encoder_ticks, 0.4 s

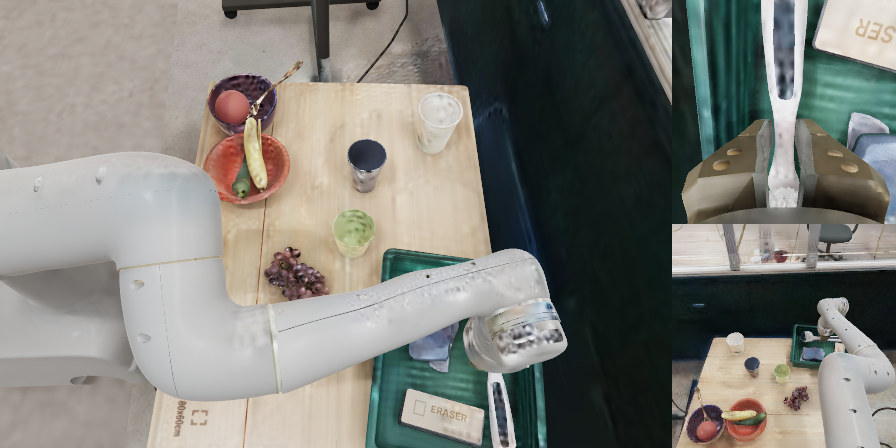R joints 1 78 25 19 -25 74 -76, 822 -254 53, 20 -1 -98, -98 4 -20, 21. Camera 556 -406 853, 2 45 -89, 100 -4 0
2058,2938,2332,2264,1765,2891,1182,21

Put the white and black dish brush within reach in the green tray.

2059,2963,2333,2258,1760,2873,1182,34
